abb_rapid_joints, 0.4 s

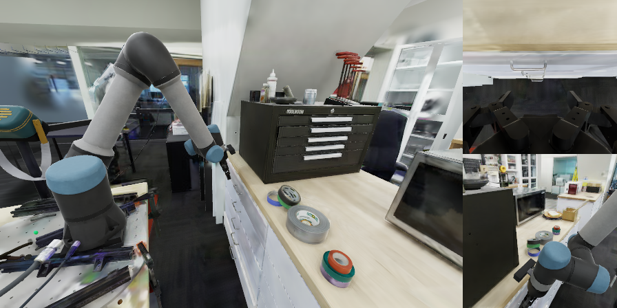R joints -169 -57 118 -168 -97 22, 556 215 13, 30 -6 -95, -21 -98 -1, 85. Camera 194 -533 462, 43 83 -36, 89 -45 2
MoveAbsJ [-169.0,-56.9,118.0,-167.7,-96.8,22.1], vmax, fine, tool0;
g_MoveTo 84.7;

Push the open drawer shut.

Stop;
